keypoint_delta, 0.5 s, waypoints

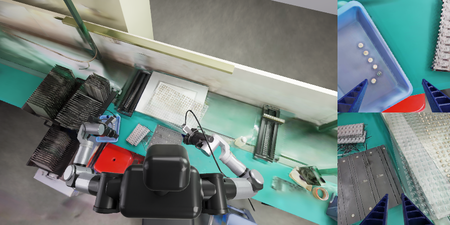R 87 1163 322, -54 70 46, 65 0 76, 22. L -422 1253 353, 18 96 23, 86 -4 -52, 87. Camera 1330, -1 93 38, 100 1 0

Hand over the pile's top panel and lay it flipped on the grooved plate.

R500500500497500496503500503 L619520499518489476519508491
